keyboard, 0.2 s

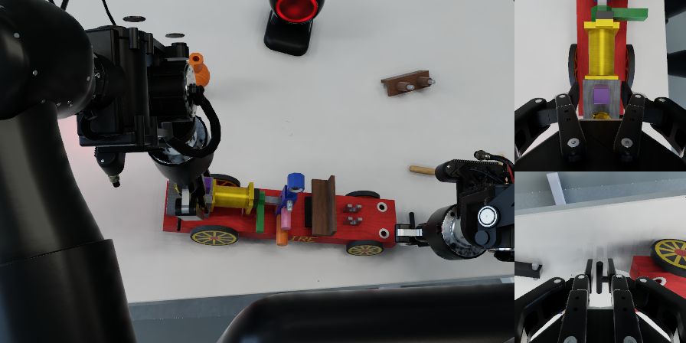R 395 849 301, 0 97 25, -100 0 0, 19. L 49 781 331, 26 97 0, -1 0 -100, 53. Camera 883, 15 89 42, 99 -16 0

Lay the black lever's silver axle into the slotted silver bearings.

R> r9 s2 z2 L> a2 r9 s1
